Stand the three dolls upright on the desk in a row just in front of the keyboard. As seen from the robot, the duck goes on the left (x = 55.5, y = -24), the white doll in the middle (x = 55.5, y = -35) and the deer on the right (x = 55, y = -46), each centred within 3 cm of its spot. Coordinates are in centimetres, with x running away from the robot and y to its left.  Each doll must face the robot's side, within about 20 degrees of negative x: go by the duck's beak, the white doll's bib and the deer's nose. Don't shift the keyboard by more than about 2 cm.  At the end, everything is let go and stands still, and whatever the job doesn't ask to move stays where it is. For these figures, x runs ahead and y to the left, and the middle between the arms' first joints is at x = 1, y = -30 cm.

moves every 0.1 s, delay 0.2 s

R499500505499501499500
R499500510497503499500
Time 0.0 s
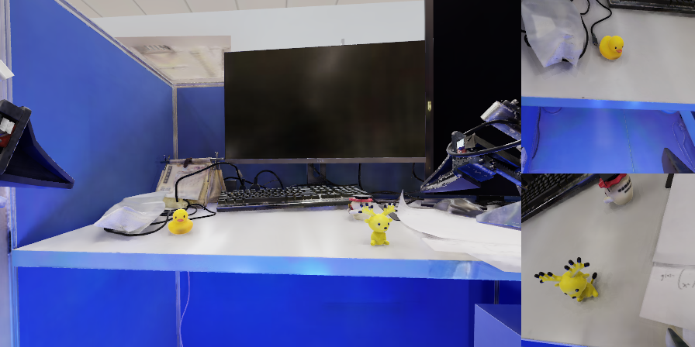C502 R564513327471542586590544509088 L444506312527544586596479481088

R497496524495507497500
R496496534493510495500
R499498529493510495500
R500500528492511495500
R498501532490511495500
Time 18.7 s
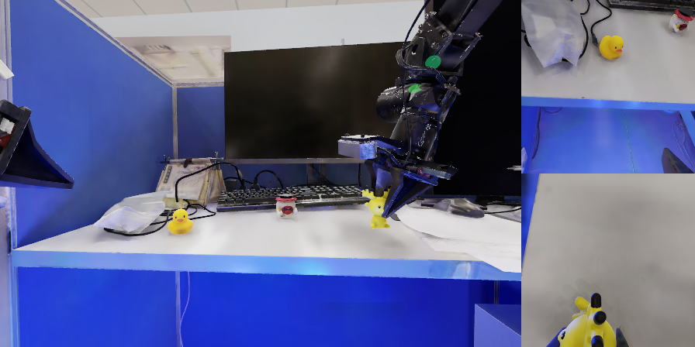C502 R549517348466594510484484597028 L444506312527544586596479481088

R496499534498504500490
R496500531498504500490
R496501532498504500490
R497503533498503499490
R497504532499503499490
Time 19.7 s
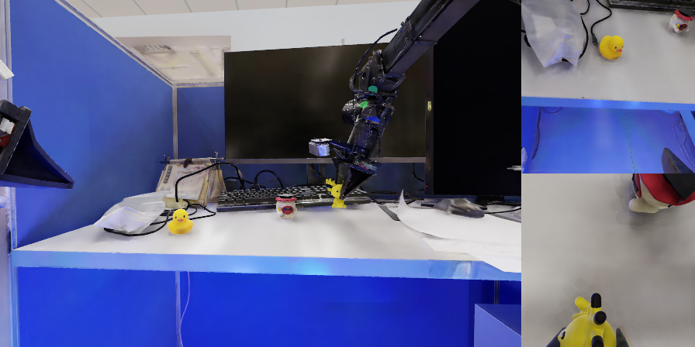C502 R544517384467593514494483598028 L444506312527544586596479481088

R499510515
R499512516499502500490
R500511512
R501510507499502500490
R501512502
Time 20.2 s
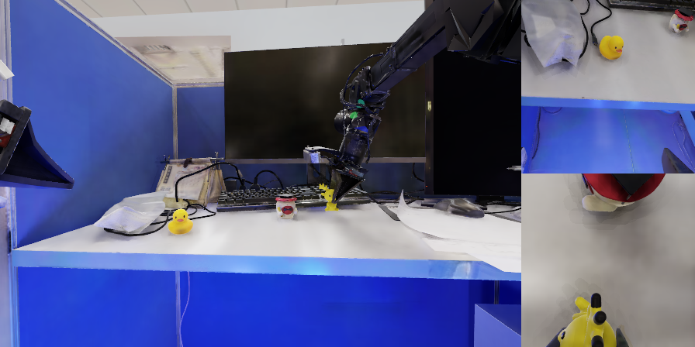C502 R543520391467594514496484599028 L444506312527544586596479481088

R501512502
R501511503
R500510502
R500510501500501499490
R501511501
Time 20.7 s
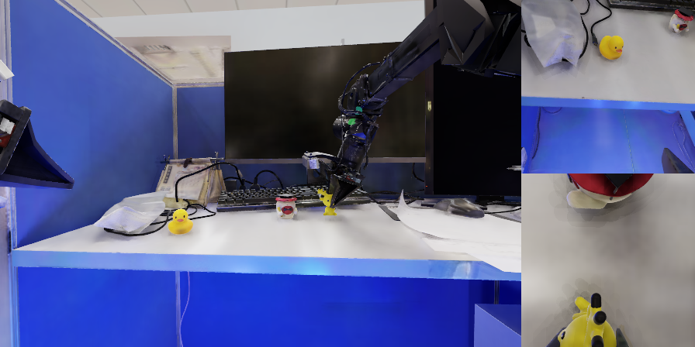C502 R544524392468594514498485599028 L444506312527544586596479481088

R501508501500501499531
R501505502500500500531
R501504501500500500524
R501504500500500500505
R500504500
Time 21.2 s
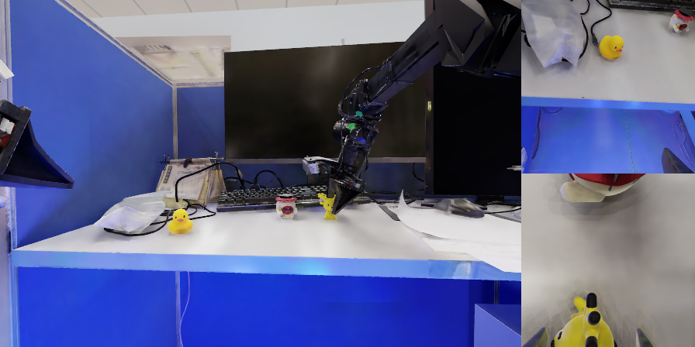C502 R544526392468594514499485599057 L444506312527544586596479481088

R500503500
hold
hold
hold
hold
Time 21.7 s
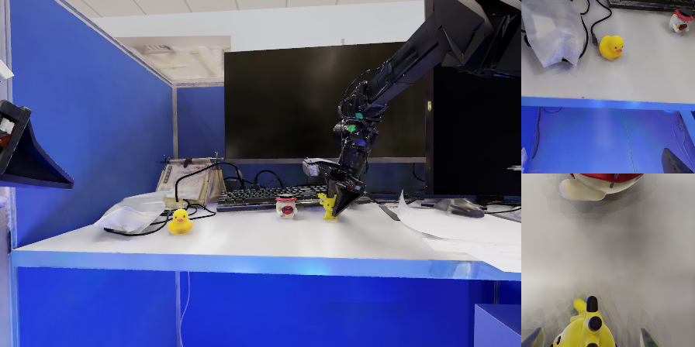C502 R544527392468594514499485599057 L444506312527544586596479481088

R505486497 L504501510498497501500
R510471495 L509501519496494502500
R509472496 L507495519499493501500
R509471494501501501500 L509489526500490500500
R509473488500501502500 L512493532497488501500
R509469485500501503500 L515493537496487502500
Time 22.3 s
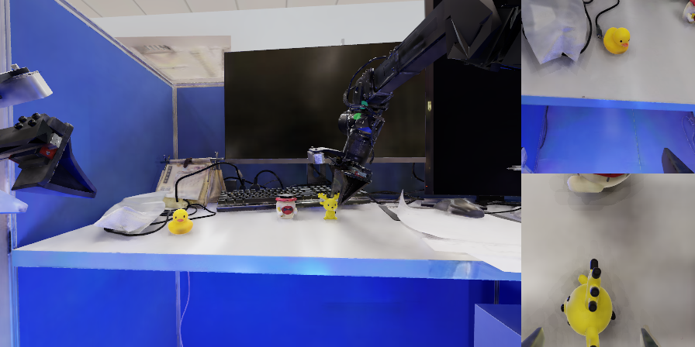C502 R548519391469594514500485599057 L447508318519553583598483489088

R505478491 L509492524499491500500
R507485484501503505500 L508496523499491500500
R511489473501506508500 L510501529495489503500
R510481471504507510500 L514501535494487503500
R506483487505505507500 L507499522497491502500
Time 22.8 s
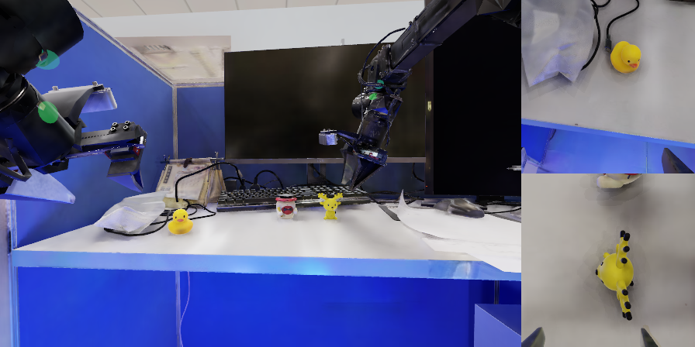C502 R552511380464592514505486599057 L454508332504560580599488505088

R506491485505506508500 L505505518496491503500
R508499474503507510500 L508508525494489505500
R511496471504508511500 L511508529494488505500
R508493484505506508500 L505505519496490504500
R501495496503503505500 L502505515496492503500
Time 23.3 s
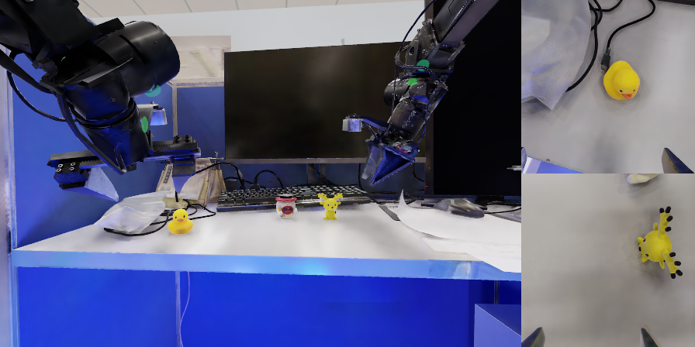C502 R558507368455586525519482597057 L461511346489567574598493521088

R497497501501501503500 L503505515496492504500
R497498500 L503505514496493503500
R498498500 L500504510497494503500
R498498500 L498502508497495503500
R498498500 L498502507498495504500
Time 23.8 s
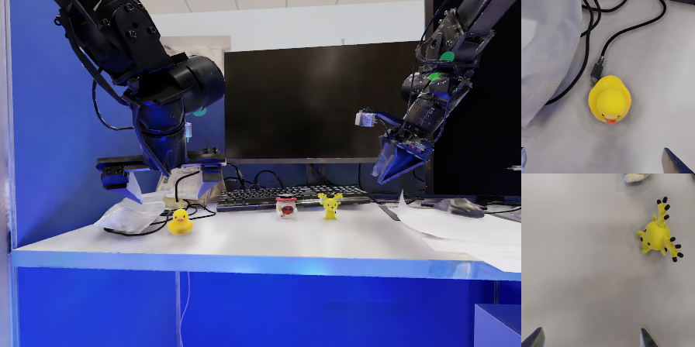C502 R559506366453584528522481596057 L465513353481571568595497530088

R499498500 L498501506498495503500
L498501505499496503500
L498501505499496503500
L498501506499496503500
L496500503499497503500
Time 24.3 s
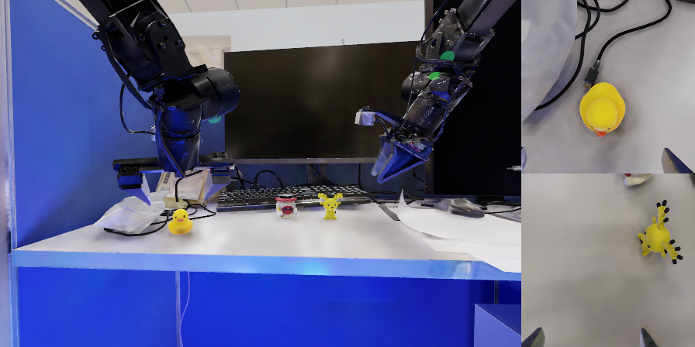C502 R558506366452583528523481596057 L466515357476572565594500534088

L495499501500498503500
L495498500
L495498500
L495498500
L495498500
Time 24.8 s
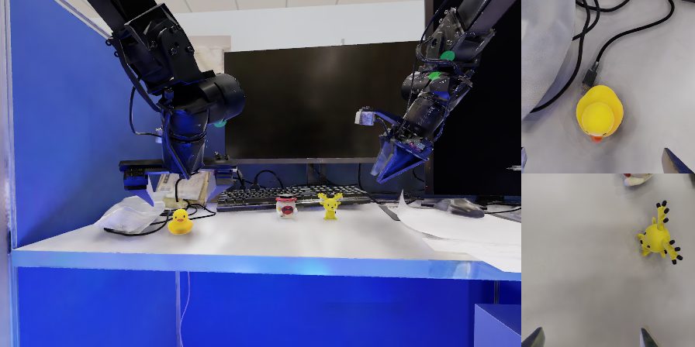C502 R558506366452583528523481596057 L467515358475573564593501536088

L496499500
L498499500
hold
hold
hold
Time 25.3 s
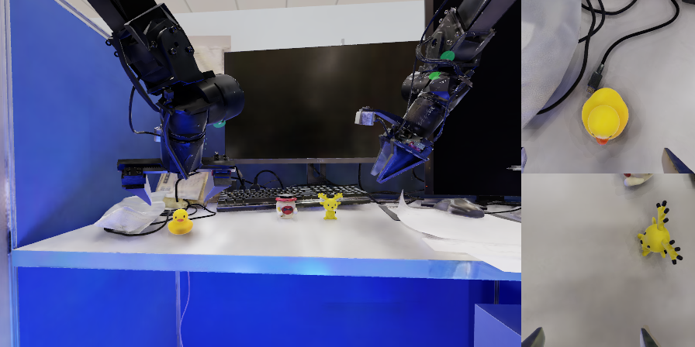C502 R558506366452583528523481596057 L466515358473572564593503537088

L502499501496496498480
L505499502492491496480
L505505503490489495489
L503512502489490495500
L496521507492494496500
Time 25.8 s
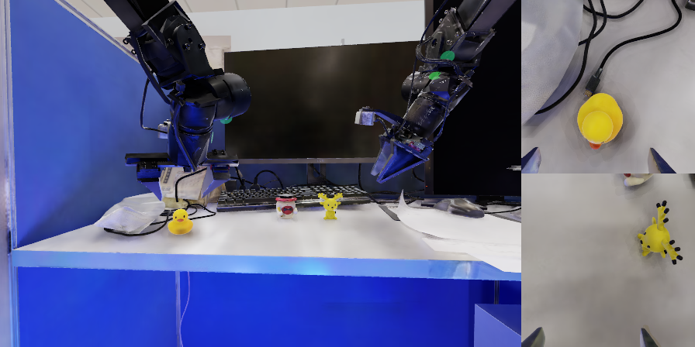C502 R558506366452583528523481596057 L467514360470576557589502545069

L491526513496497497500
L492528516
L494525516
L499517509
L501512503
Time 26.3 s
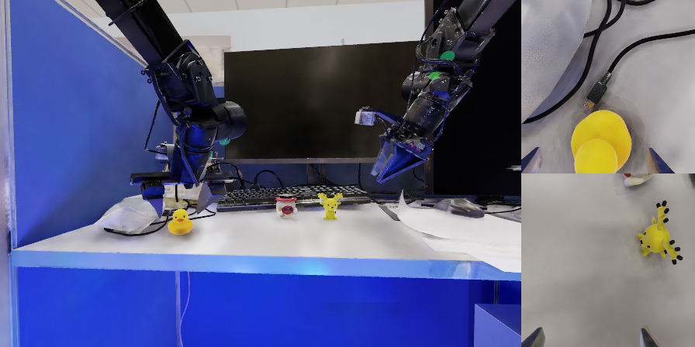C502 R558506366452583528523481596057 L463524366468580550586502552068

L502511499
L502509498499502499460
L502506499498502499460
L502503500499501499460
L502503499499501499460
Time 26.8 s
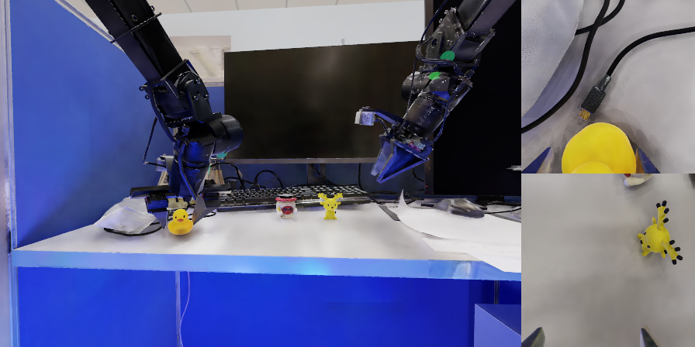C502 R558506366452583528523481596057 L462528367468581550586502551042

L502502499499501499460
L502502499499501499460
L502502499
L502495499
L502487499
L502481499
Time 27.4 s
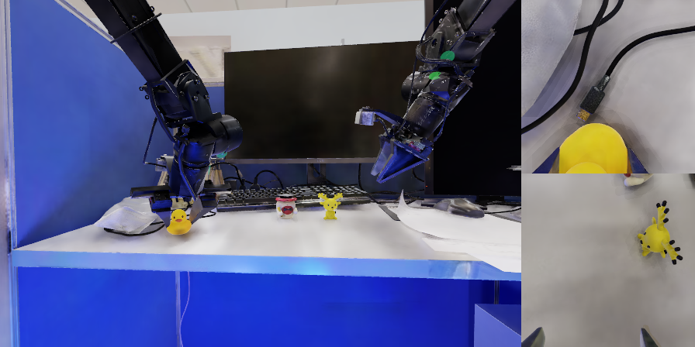C502 R558506366452583528523481596057 L462528367469581550586502551041

L500476500
L500483500
L499491499
L499495499
L500495500
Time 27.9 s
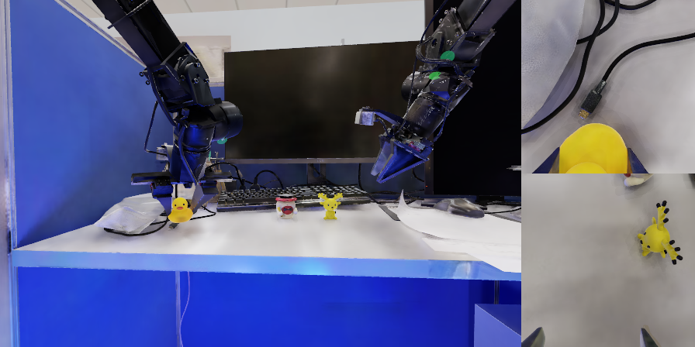C502 R558506366452583528523481596057 L463522367470582549587502550041

L500495500
L500495500
L500496500
L500497500
hold
